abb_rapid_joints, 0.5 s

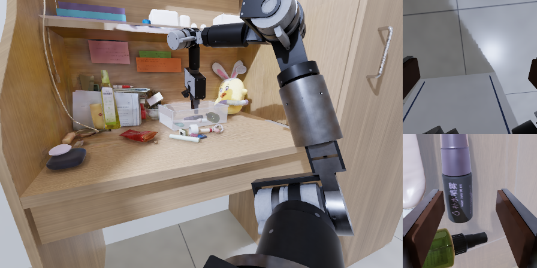R joints 66 76 -93 -61 -26 -81 121, 531 -765 61, 18 -27 -95, 74 -60 31, 36. L joints -5 101 -61 -111 -132 142 -12, 328 266 -100, 0 6 -100, -71 70 4, 74. Torso joints 68. Base. Head -62 17. Camera 92 -40 215, 47 -83 -31, -87 -49 -1
T_ROB_R: MoveAbsJ [66.1,75.7,-93.3,-61.1,-25.6,-80.9,121.2], vmax, fine, tool0;
T_ROB_R: g_MoveTo 36.1;
T_ROB_L: MoveAbsJ [-5.3,100.9,-60.7,-111.2,-132.1,142.3,-11.8], vmax, fine, tool0;
T_ROB_L: g_MoveTo 74.0;
Set_torso [68.1];
Set_base [0.0,0.0,0.0];
Set_head [-61.9,17.1];

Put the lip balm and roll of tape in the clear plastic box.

T_ROB_R: MoveAbsJ [65.5,76.1,-93.0,-55.4,-25.1,-85.8,119.4], vmax, fine, tool0;
T_ROB_R: g_MoveTo 31.4;
Set_head [-61.8,17.1];
